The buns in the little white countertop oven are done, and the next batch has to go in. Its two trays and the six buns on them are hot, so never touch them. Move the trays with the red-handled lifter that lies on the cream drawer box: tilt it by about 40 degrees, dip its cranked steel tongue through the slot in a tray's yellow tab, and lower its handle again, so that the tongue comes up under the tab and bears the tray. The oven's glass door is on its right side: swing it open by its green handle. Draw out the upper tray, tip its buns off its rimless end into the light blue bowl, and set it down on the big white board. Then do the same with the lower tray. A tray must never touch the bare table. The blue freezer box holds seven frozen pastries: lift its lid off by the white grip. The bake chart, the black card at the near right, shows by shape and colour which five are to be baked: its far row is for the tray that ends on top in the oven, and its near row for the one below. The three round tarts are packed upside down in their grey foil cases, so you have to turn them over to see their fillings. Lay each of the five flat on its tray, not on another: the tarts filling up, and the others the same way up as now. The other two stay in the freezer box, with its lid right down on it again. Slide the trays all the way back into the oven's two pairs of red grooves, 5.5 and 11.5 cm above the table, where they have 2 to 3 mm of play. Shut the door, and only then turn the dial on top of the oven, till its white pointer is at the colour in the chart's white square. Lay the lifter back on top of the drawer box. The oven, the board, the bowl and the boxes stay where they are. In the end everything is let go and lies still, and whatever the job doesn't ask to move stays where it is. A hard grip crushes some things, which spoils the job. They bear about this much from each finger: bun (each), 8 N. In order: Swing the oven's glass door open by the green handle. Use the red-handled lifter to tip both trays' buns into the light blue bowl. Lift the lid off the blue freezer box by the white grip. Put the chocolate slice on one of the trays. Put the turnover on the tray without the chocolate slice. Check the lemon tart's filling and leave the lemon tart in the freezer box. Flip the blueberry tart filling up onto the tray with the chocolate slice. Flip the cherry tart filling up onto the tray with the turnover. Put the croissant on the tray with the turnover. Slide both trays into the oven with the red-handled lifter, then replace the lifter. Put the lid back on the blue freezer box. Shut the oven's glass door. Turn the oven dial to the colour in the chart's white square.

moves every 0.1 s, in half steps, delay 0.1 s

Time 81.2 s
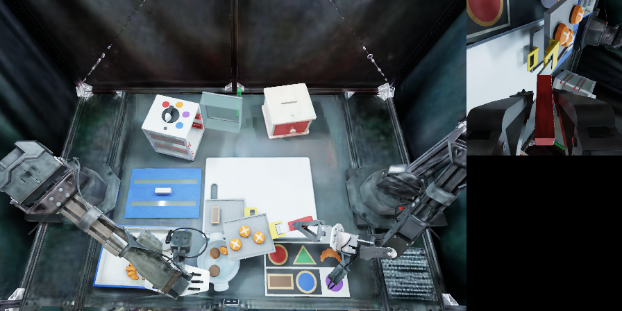C566 R539687285417546532551585511016 L463701249499600501400499504042

R494468444504492478490 L507488497
R487462461503496474490 L507486497
R481462482501500474490 L504488499
R477464492500504476490 L502492498
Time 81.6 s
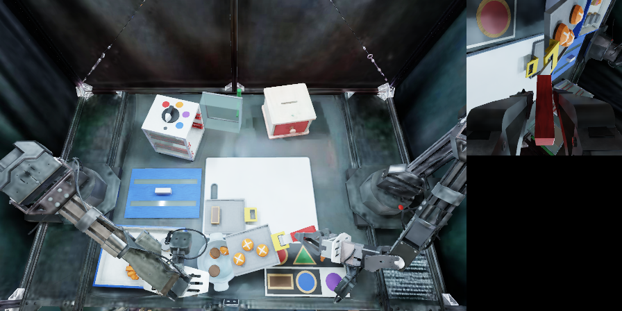C566 R538682278423556530563576518016 L463700248500600501400499504042

R477470492500504480490
R479474490501502484490
R479474490501502486490
R479472490500502488490
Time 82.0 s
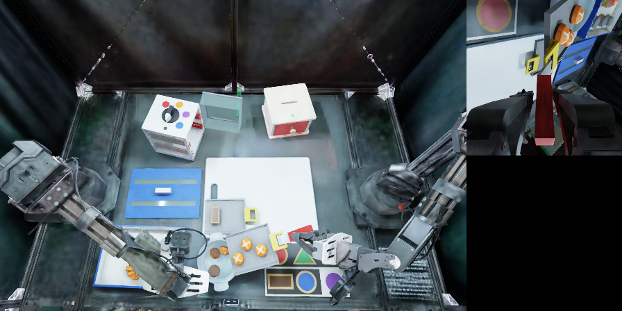C566 R536678278431564533572567519016 L463700248500600500400500504042

R479472492498502487490
R479474492501500486490
R478474490501500486490
R478476490501500486490
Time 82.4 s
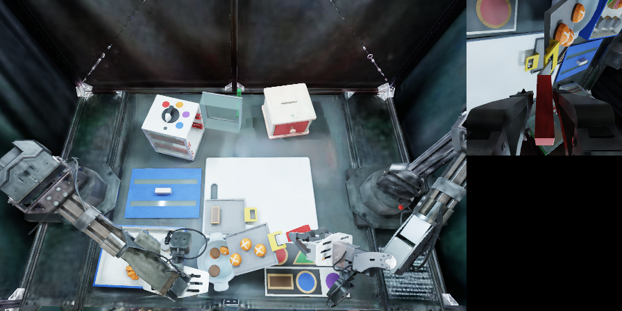C566 R534673277437570534577560520016 L463700248500600500400500504042

R476478489500500488490
R478482490500500490490
R479486490500500492490
R479488490501500492490
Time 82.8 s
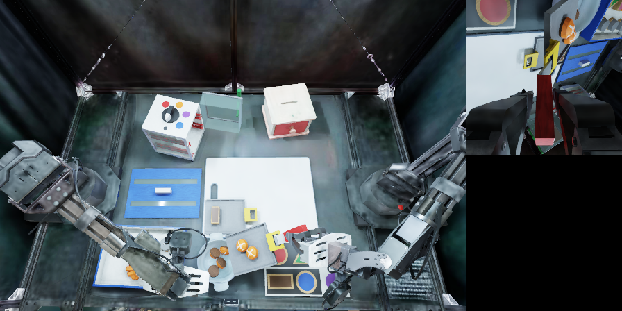C566 R532670277442574535581555520016 L463700248500600500400500504042

R479486492502500490490
R477484492502500490490
R481488492
R485494491
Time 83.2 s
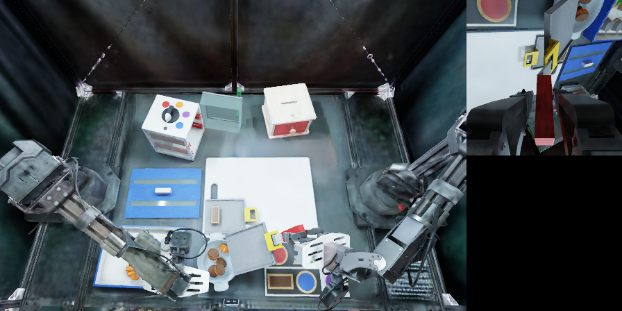C566 R530668277446576536584550520015 L463700248500600500400500504042

R489498494
R489498492
R489498492
R489498492
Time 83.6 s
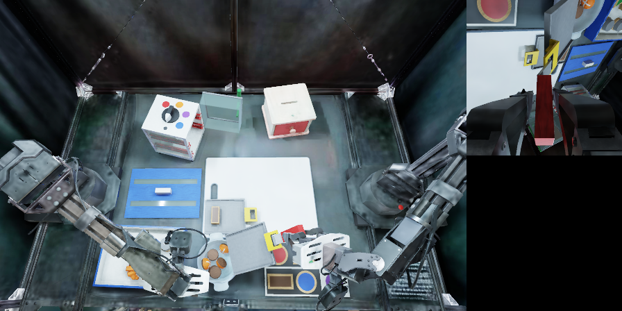C566 R530668276447576536584550520015 L463700248500600500400500504042

R491498494
R494498497
hold
hold
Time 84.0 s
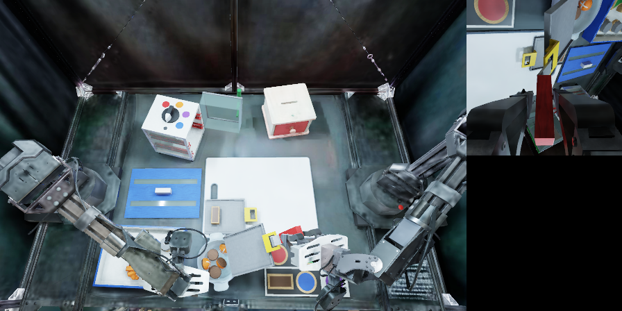C566 R529668276446576536584550521016 L463700248500600500400500504042

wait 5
R518508503496500511490 L475508516502502500500
R535518507494498523490 L449514533504502503500
R539518507496496520490 L449516533
R546526506495494526490 L442516536
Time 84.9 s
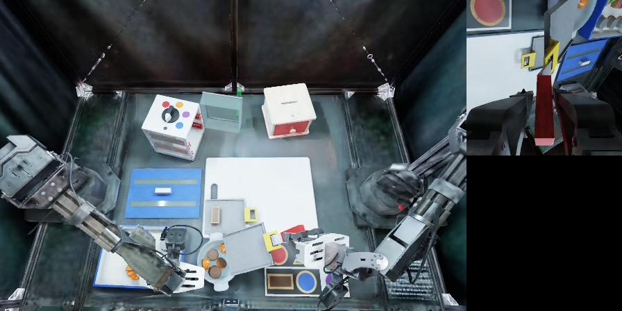C566 R532670276440572534579558518016 L459700252500600501400500504042

R551540512491496535490 L431516540
R541534510495496526490 L445514531
R539540509499492526490 L455520524
R541552520500496533490 L457526524
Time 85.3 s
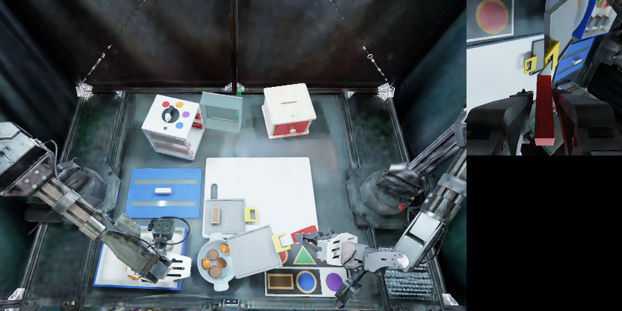C566 R539676278426560530566574514016 L450701258500600500400500504042

R534542514501496525490 L466524518
R516536535505498517490 L475532512503502505500
R500538563503506517490 L480542510505502507500
R496540577501508516490 L480550510507502507500
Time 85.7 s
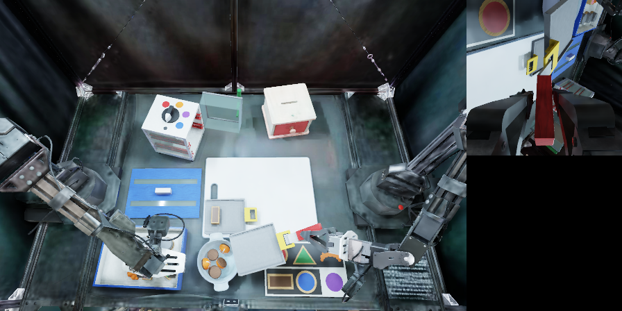C566 R542681282420552529557581512016 L448703259500600500400500503042

R490532584502508513490 L480550508507504507500
R484524587502508509490 L482548507505502507500
R481518592501510506490 L482546507505502507500
R488512563501508504490 L484536507503502505500
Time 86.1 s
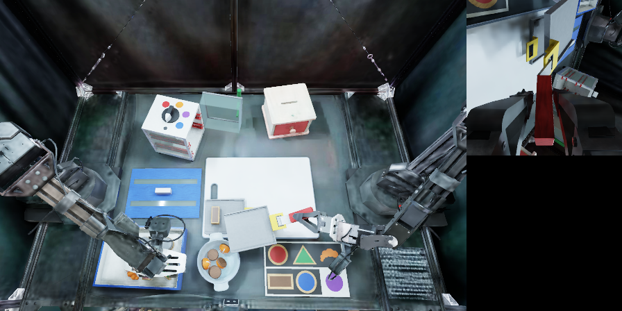C566 R538685295418547533552585508016 L448709259499600501400499504042

R491516561504508503490 L484536507505502505500
R489524567504506501490 L484536507505502505500
R486532587504510499490 L484540507505504507500
R494528566505508497490 L484534507505502507500
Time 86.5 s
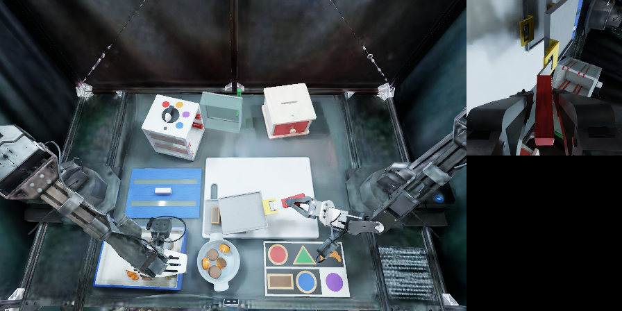C566 R534687306419545537550586505016 L448712259499600501400499504042

R492524564504508499490 L489518504502502502500
R488526567504508501490 L494504499
R484528587502510500490 L499496496498502500500
R495524562502506498490 L499496496
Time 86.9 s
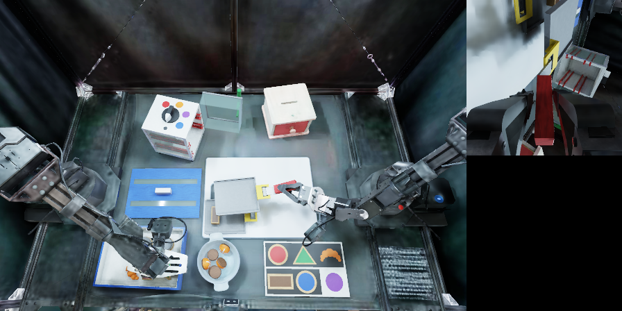C566 R530690317420543541549587503016 L448712259500600501400499504042

R490522555502506500490
R481520558502506502490 L496502497
R475518567499510504490 L496504499
R480530555499508504490 L498504500
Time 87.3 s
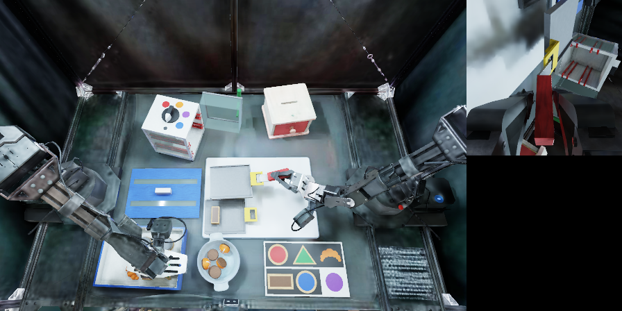C566 R526693328422542545548588500016 L448712259500600500400500504042

R484546540501504504490 L498504500
R492558521 L498504500502502500481
R498558510 L498504500502502500481
R495536503501500496490 L498504500502500500489
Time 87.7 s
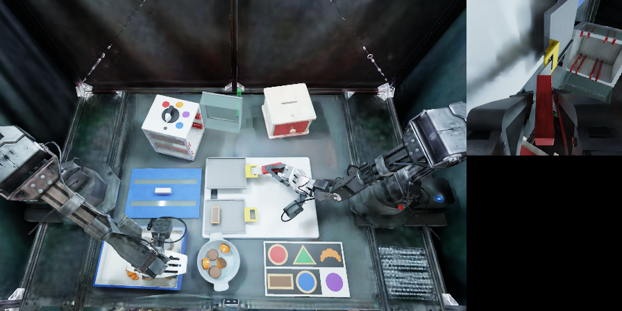C566 R524702333422541547547588500016 L448712259500600500400500504033

R493514503500500490490 L496504499502500500490
R495498505500502480490 L498504500500500500491
R497490506499502475490 L498504500500500500491
R497486504497504473490 L498484500
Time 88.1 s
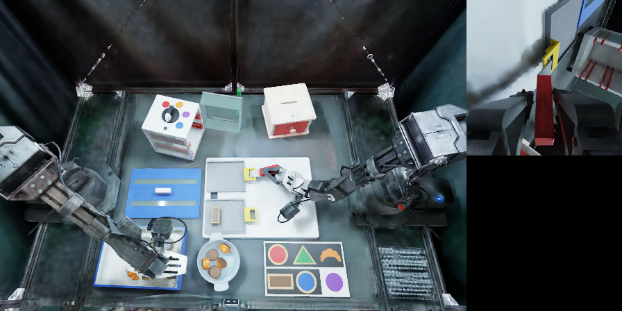C566 R522704333427550547557582502016 L448712259501600500400501505033

R497486504497504473490 L498464502
R495486503497506473490 L500434500
R495486503497506473490 L502414498
R495486503495506473490 L505434497
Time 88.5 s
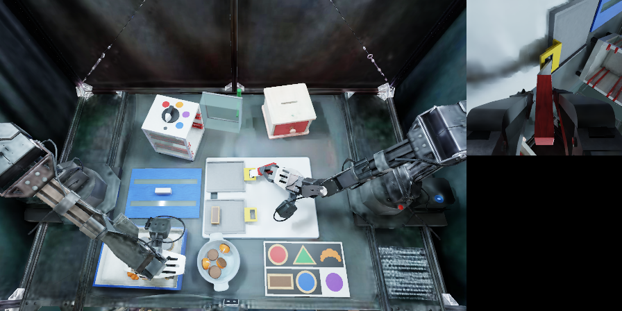C566 R520702333438563547572569503016 L447704259499600501400499505033

R498488502495506475490 L504464499
R500496502495508473490 L504484499
R500502502495508471490 L502488498
R500500502495508471490 L504488499
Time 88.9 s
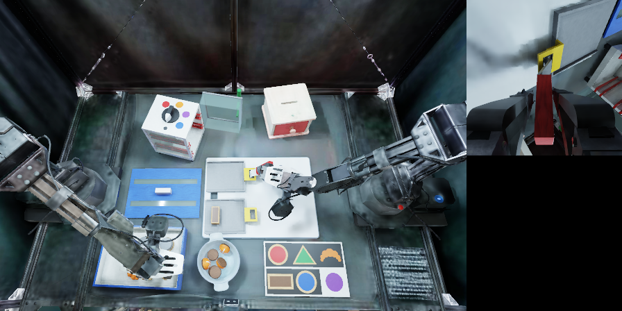C566 R519701333451573547584555503015 L447701259499600501400499505033

R502500502495508471490 L504488501
R500498502497508473490 L502490498
R500498500497506473490 L502494498
R502496500497506471490
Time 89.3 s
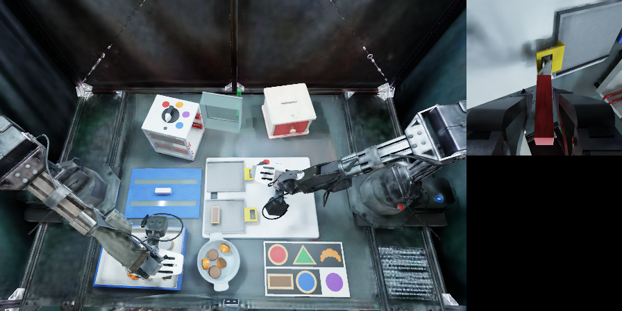C566 R518700333465581547592540501016 L448700258500600500400500505033

R504488501497506471490
R510484502498506469490
R512480500497504471490
R512474500499504471490
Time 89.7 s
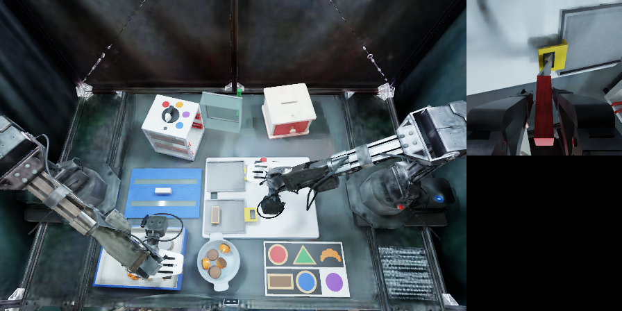C566 R518697334480586547597522500016 L448700258500600500400500505033

R511470498499504471490
R513464498499504484490
R513466496499502496490
R513468496
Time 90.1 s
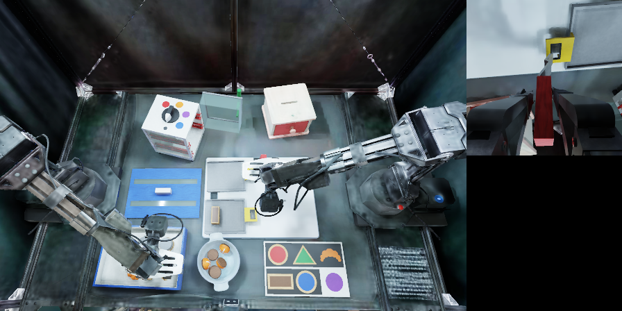C566 R519692334491588547599511499016 L448700258500600500400500505033

R509466498499500506490
R509472496
R509476496
R511478496499498504490
